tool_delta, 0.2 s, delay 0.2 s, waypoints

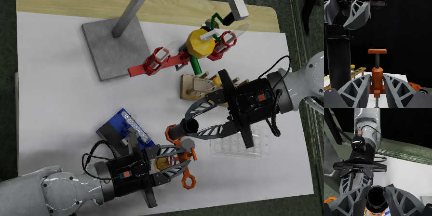R 325 665 164, -71 65 -27, -36 0 93, 28. L 336 740 113, 95 -6 31, 31 0 -95, 16. Camera 924, 35 90 26, 93 -37 0

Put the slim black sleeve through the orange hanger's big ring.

R481499516501500500472 L500500500499501500484
